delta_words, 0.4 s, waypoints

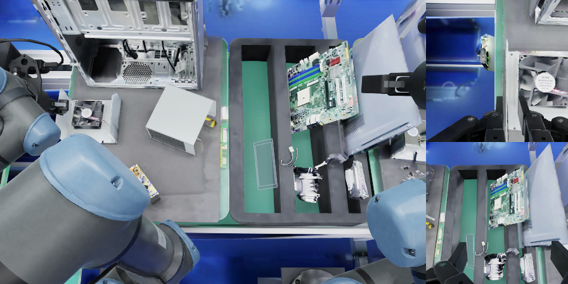R 308 550 301, -2 88 48, 100 2 0, 88. L -427 889 407, 1 97 26, 100 -1 1, 18. Camera 985, 0 94 34, 100 0 0

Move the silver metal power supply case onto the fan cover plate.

L up 14 near 3 open 12
